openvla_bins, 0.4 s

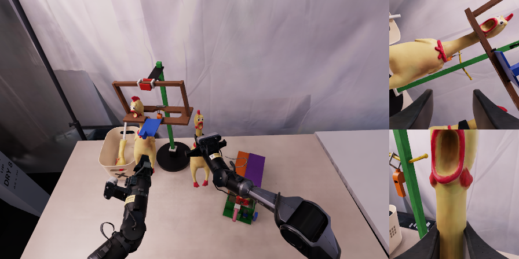R 18 30 819, -37 -58 72, 93 -24 28, 17. L -167 109 656, -7 -65 75, 39 -71 -58, 41. Camera 894, -2 -70 -71

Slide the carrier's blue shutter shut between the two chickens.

96 135 129 134 134 109 0 130 120 112 132 161 105 103
